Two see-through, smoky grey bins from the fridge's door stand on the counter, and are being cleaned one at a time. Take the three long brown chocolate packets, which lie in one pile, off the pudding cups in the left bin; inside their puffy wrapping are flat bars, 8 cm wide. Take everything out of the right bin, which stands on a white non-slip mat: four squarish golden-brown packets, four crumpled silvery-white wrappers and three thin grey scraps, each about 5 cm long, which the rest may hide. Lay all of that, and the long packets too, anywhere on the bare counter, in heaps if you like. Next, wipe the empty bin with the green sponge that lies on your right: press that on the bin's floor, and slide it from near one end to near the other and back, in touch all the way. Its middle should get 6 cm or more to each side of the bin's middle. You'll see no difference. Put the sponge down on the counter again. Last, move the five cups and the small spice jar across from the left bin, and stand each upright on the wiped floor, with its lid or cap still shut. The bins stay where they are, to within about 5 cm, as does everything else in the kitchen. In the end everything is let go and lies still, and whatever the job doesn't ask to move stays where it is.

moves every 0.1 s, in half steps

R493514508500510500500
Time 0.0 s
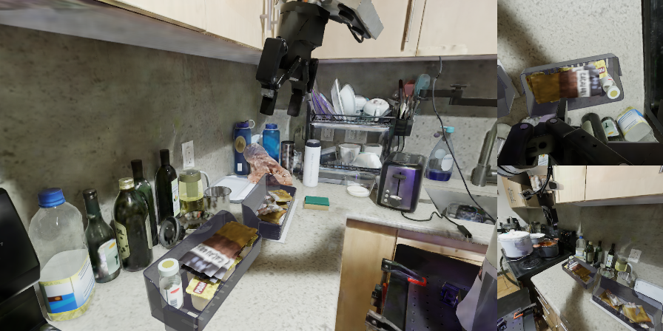C518 R516517361481598499442488420087e644450329

R487530515499520502500
R477568530496546499500
R470600545495564496500
R471634558494582492500
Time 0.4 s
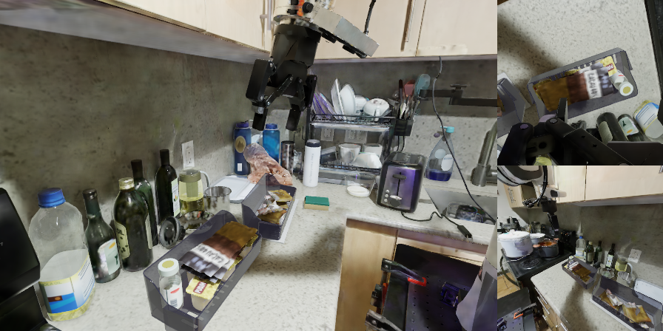C518 R514526364482598500426487434087e640449329

R469652563493592489500
R466662571491598489500
R460662575490600491500
R445658583491602497500
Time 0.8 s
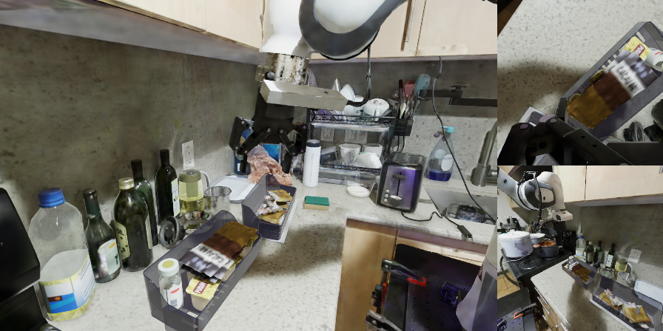C518 R510549374488599503403489476087e625447334

R433652589491602501500
R417638593492598510500
R404624593495592515500
R399598583496578518500
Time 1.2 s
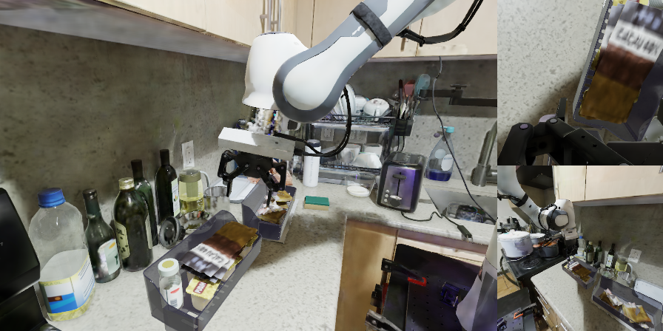C518 R501570388486599507404485524087e608448347

R402578573496566520500
R421554554497550516500
R439538543498538512500
R472530527497526501500
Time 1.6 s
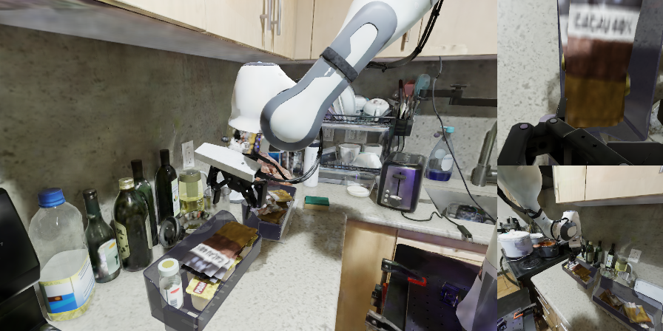C518 R492580395482598509414480546087e597452358

R496526513496518494500
R500516506498512493500
R501508504499508496500
R498500506499506496500
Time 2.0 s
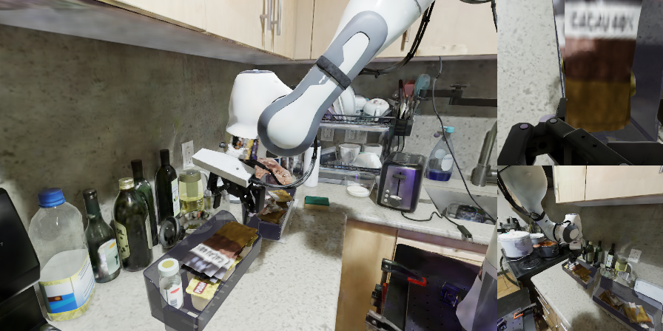C518 R492583396484598508416482551087e595454361

R498496506
R498496506
R498496506
R497496503
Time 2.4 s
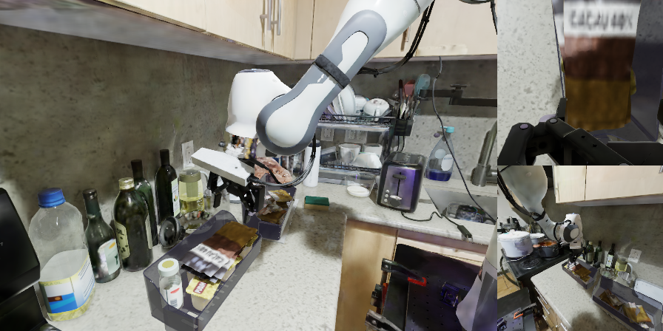C518 R492583396485598508416483552087e595454361

R497498501
hold
hold
hold
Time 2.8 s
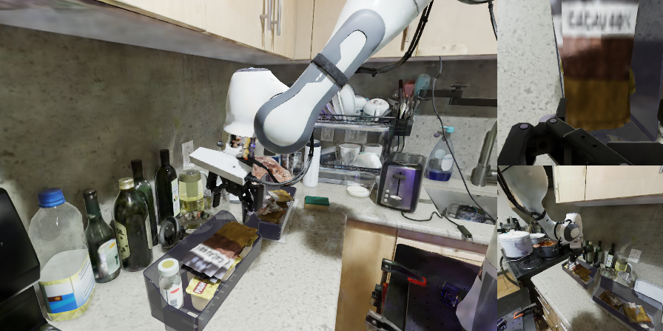C518 R492582396485599508417483553087e595454361

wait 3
R486510491503500505500
R472522482505500510500
R459546470504500512500
R456570462504498514500
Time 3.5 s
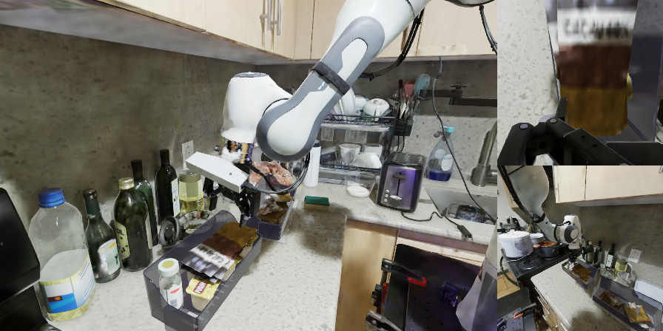C518 R489585394483598511417480552087e592455362

R465584472501498511500
R474588483499500510500
R485572493498500506500
R491554497
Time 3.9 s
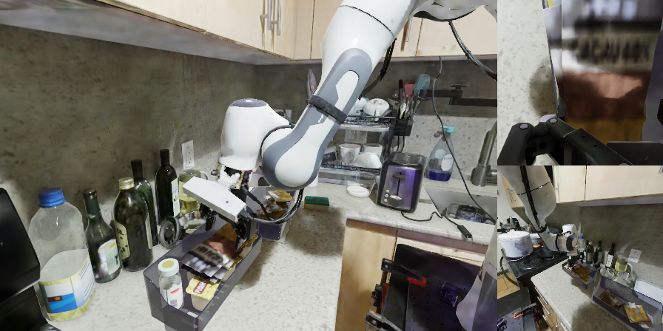C518 R487597391482598512417478551087e585459365

R497532495497500501500
R502518492496500499500
R504506493
R504502493
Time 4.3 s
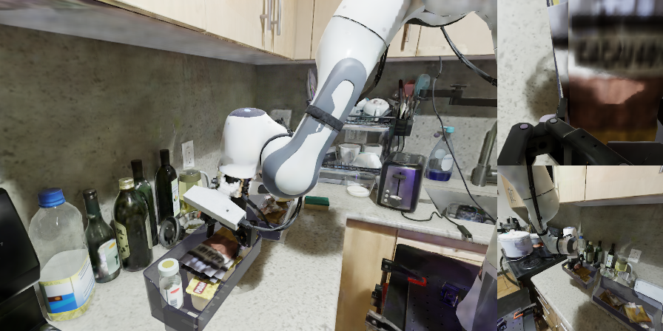C518 R488601391483598511417480552087e583462367

R504500495
R504500495498500499500
R504500495
R504500495
R499500497
R494498498
R489500503496500499500
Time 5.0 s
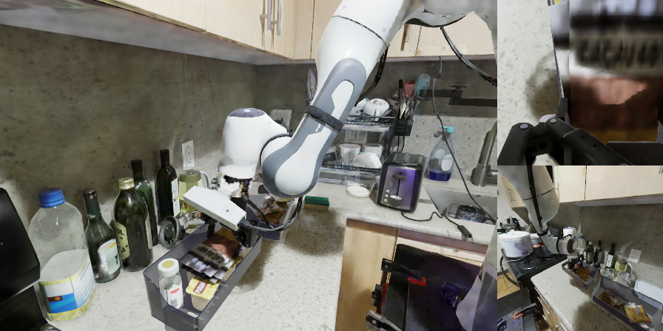C518 R488602391484598511417480552087e582462367

R485500506
R484504505494500494500
R486506504492498491500
R488508498489496488500
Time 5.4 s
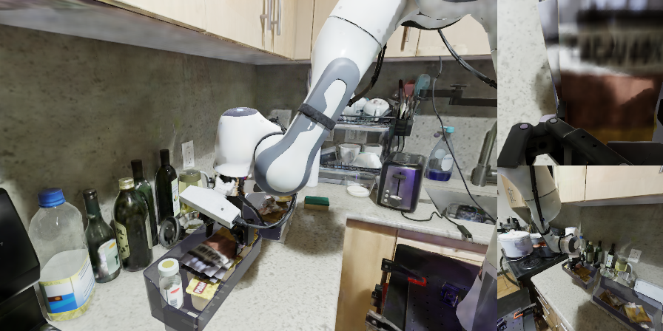C518 R487602392487599510417484553087e581463368

R491508497487496487500
R493508496487496487500
R495506496485496487500
R495506496485496487500
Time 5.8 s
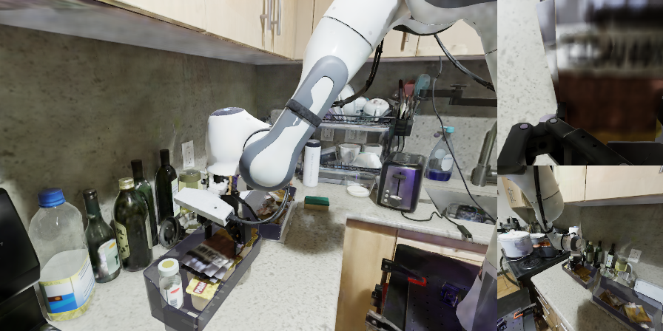C518 R487603392495600507416492554087e579465369

R496504494485496487500
R494502494487496489500
R494500492486496491500
R492498493489496496500
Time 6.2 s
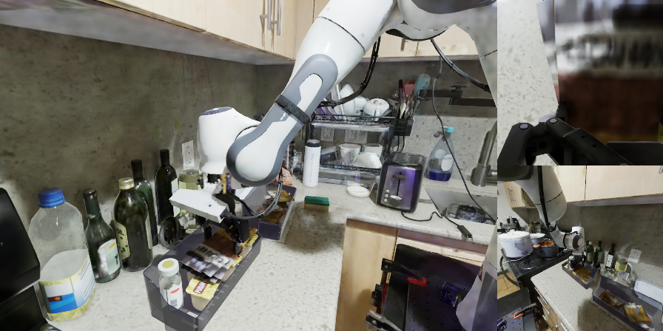C518 R487604392502600503416500554087e578466370

R489494494491496501500
R489494494492496504500
R492494493492496504500
R494496494492496504500
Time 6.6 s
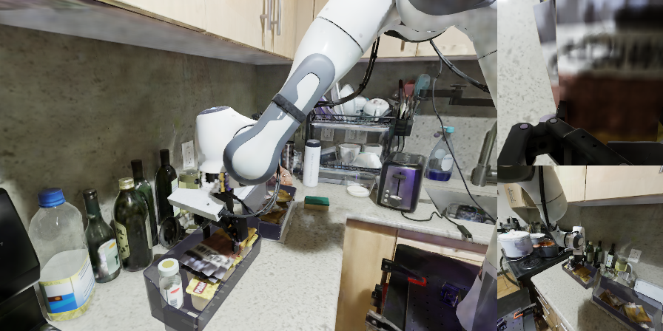C518 R486603392502600503416500554087e578467371

R494496494492496504500
R496496494494496504480
R494496494494496504480
R495498496495496503484
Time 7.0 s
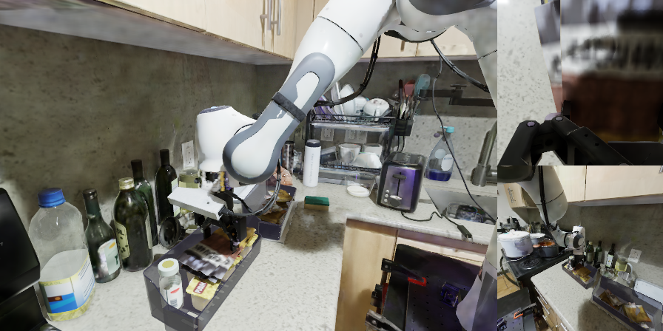C518 R486603392501600501416500554080e578467371

R497498497497498503488
R496500499497498501488
R498500499499500502488
R498502499
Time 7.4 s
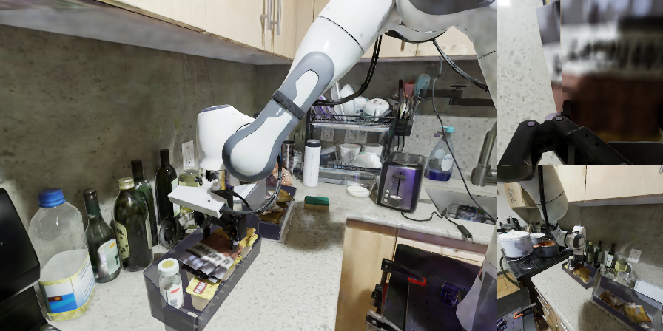C518 R486603392500600500415501553080e578467372

hold
hold
hold
hold
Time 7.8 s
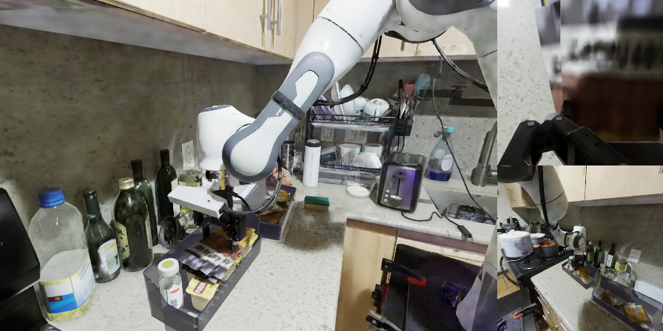C518 R485603392500600500415500553080e578467372

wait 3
R504482499
R507464498
R516444489501500498490
R528426480
R551430454503494499490
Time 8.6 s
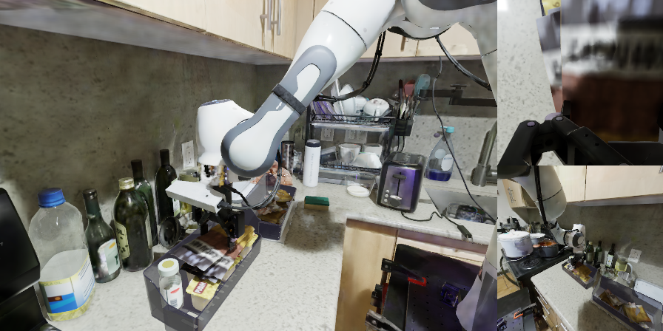C518 R484600391498600499415499553080e579465371

R572440433504492501490
R594456413505490504490
R606466402504490506490
R616476397504490506490
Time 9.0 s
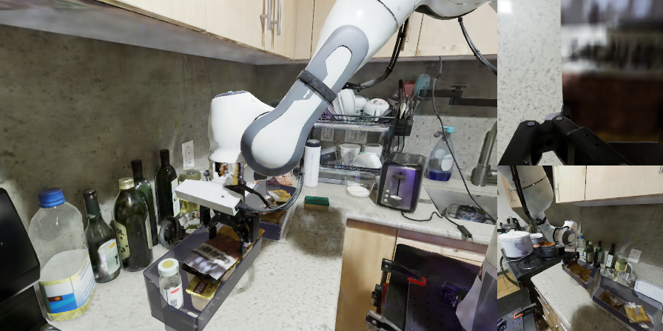C518 R493595377496600498413497550080e587458363

R620482398505490504490
R608510415507490504490
R591538433508492502490
R561578461506496502490
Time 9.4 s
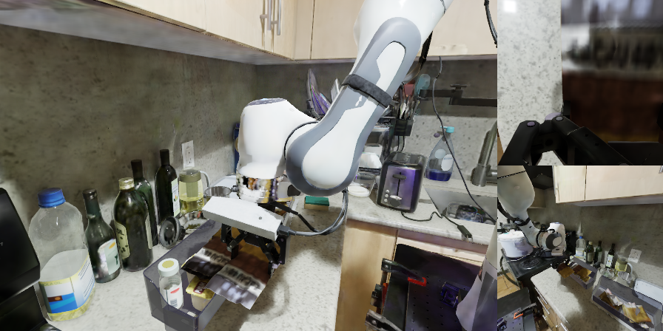C518 R507598363494600499411495545080e593454356

R536610480
R516616497
R502618501
R500596500
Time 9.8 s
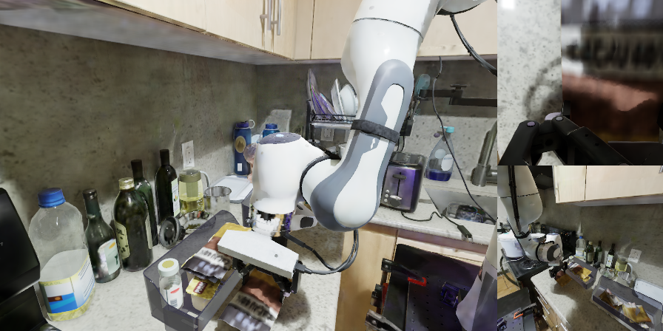C518 R512614362494600500411495545080e585458360

R496574501
R496548501501502496490
R497530501504502495490
R505518504502500492490
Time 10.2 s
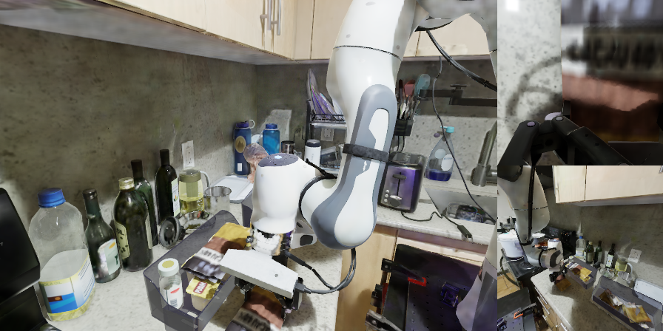C518 R513622361496600498411497545080e578463363

R511512504503500491490
R511506504503500491514
R511506504503500491507
R509506503502500492507
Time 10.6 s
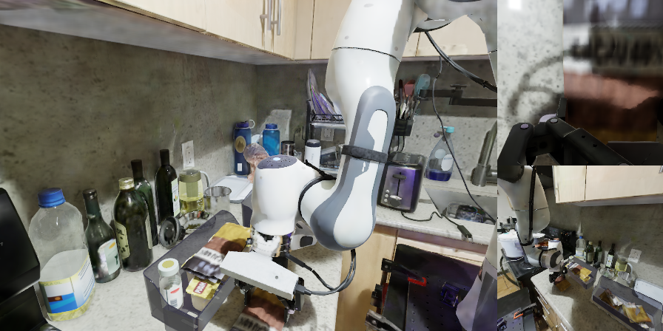C518 R514623361497600498411498545087e578464363

R505504504504500493500
R503502505504500495500
R503500505504500495500
R501498504
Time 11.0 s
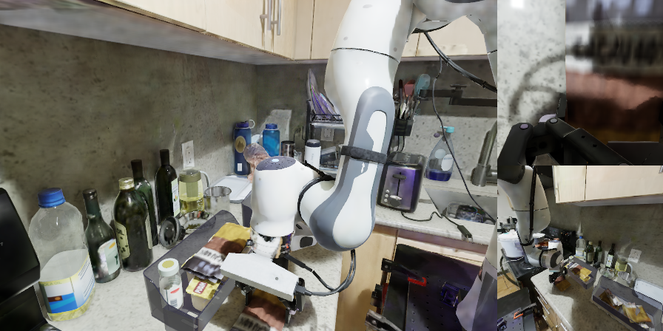C518 R514623361499600498411500545087e577464363

hold
hold
hold
hold
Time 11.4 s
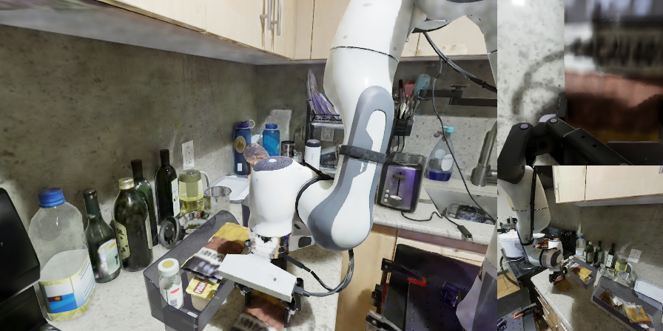C518 R514623361500600499411500545087e577464363

hold
hold
hold
hold
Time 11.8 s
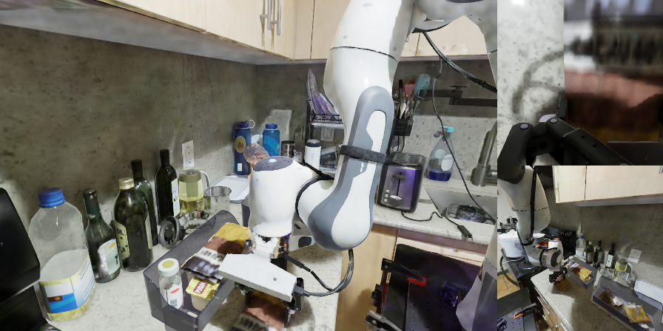C518 R514623361500600500411500545087e578464363

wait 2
R503482499
R504464499501500498500
R509424499
R514386496499500496500
R516348501
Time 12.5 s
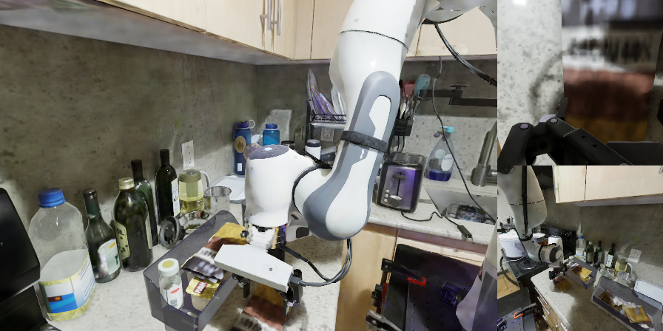C518 R513615361502600500412502547087e583460360

R523326507499496496500
R512334533502494501500
R498350556502492507500
R466392596505490516500
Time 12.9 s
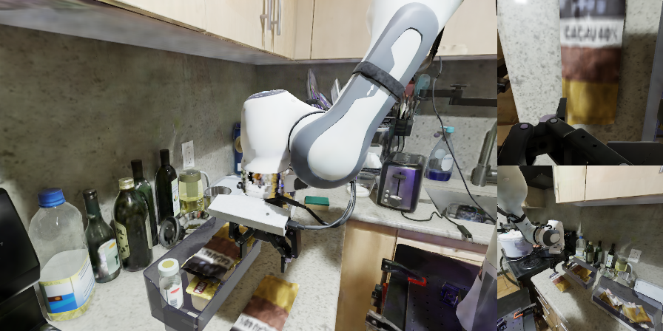C518 R511591365500600502411499546087e599451351

R436426624506490521500
R421458638505488523500
R409478643505488523500
R417494624504488520500
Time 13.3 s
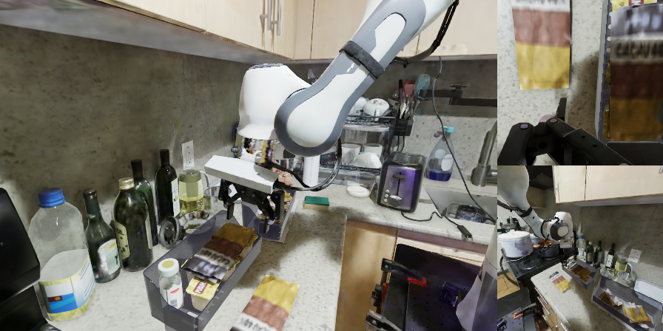C518 R501581385489599507411488543087e601450353

R426504604503488516500
R444510574501490511500
R457512553499490508500
R472512535499492504500
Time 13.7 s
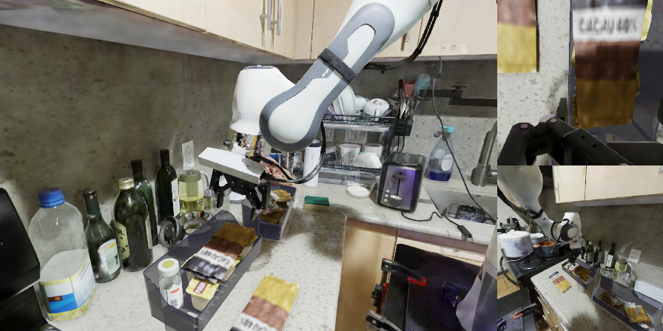C518 R495581395485599507410483541087e597452358

R484512524499492502500
R490510518499492502500
R493510515499494502500
R494508513499494502500
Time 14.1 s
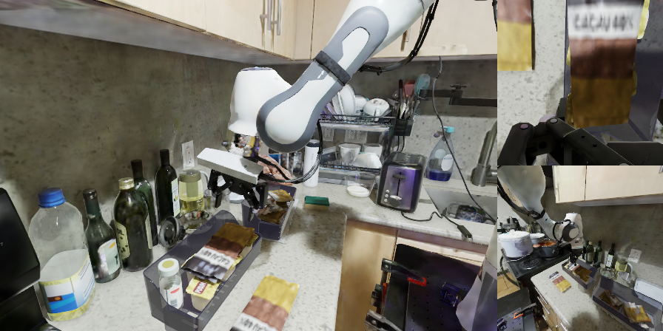C518 R494582396485599507410483540087e596453360

R494506513499494502500
R494506511499494502500
R494506511499494502500
R494506511
R494506506
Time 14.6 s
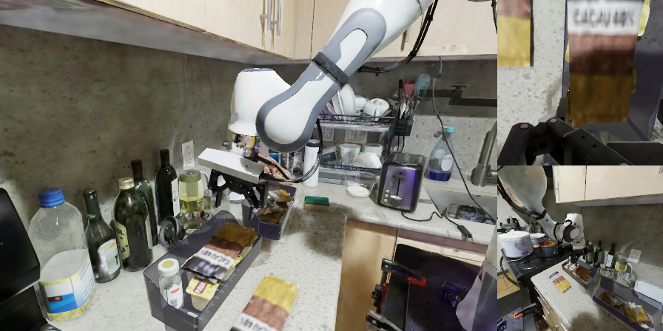C518 R494582398485599507409483539087e596453360

R494504500
R495502496
R496498492
R497498495
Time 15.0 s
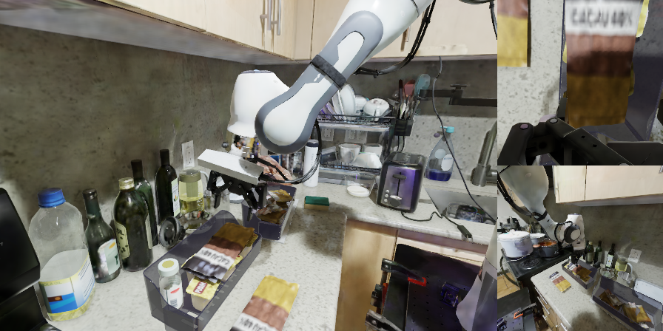C518 R493583398484598507409483538087e595454361

R501498498
R503498499
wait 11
R492506493501500503500
R481516487502500507500
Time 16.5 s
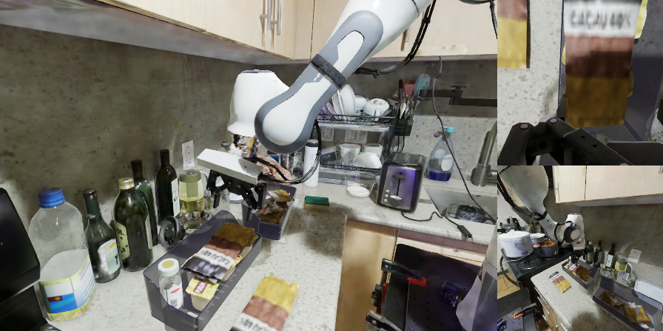C518 R492583398483598507409482538087e595454361

R470538475503500509500
R463562465503502509500
R464580467504502508500
R468590475503502505500
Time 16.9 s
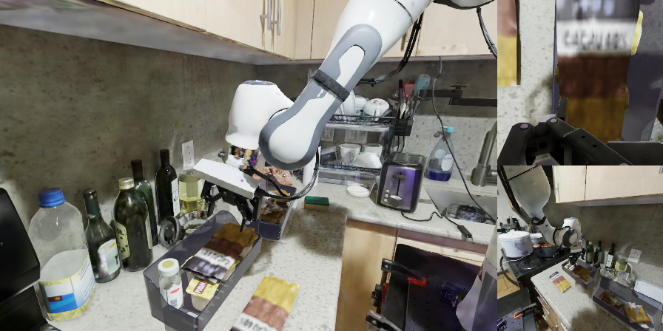C518 R488589393478597508410477537087e591456363

R478588491
R485582501
R492566504
R496554505501502496500
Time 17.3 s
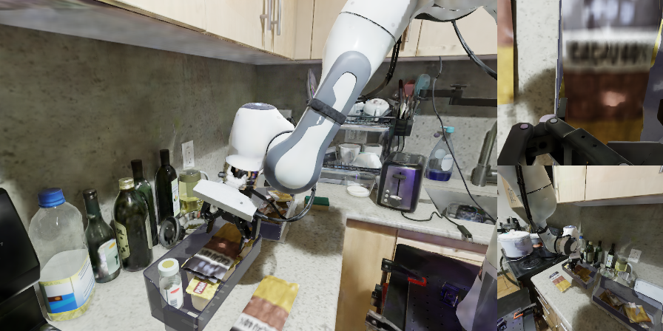C518 R488599391478597507410477538087e585460366

R499538502500502494500
R502528501501502492500
R502522501501500492500
R502518501501500492500
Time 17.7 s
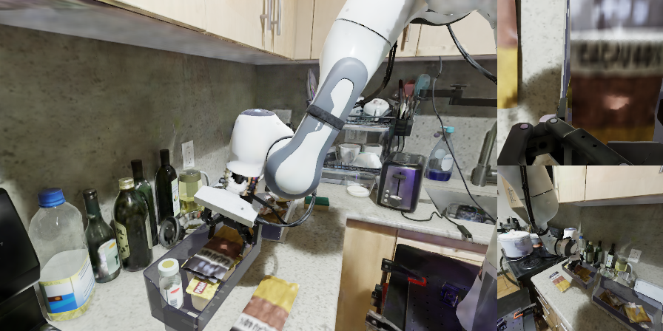C518 R489602391479598507410478538087e584461367

R501516503501500492500
R499514502501500492500
R499514502502500494500
R497514503502500494500
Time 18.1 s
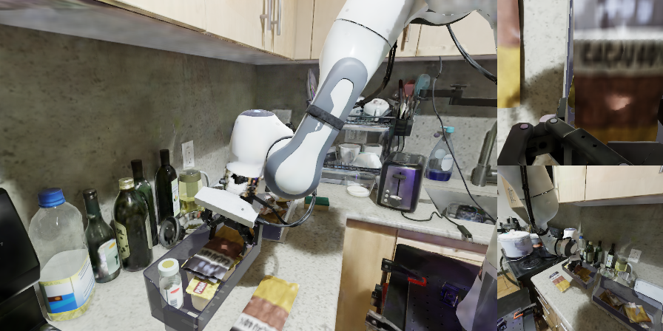C518 R490602391480598506410479538087e584461367

R492514504
R487512506
R482510511502502494500
R481508513
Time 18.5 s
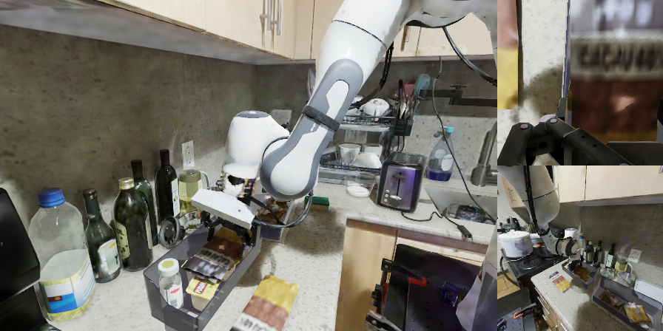C518 R488603391482598506409481538087e582462367

R483510513499502491500
R486512510497502491500
R489512507496500486500
R491514501492500485500
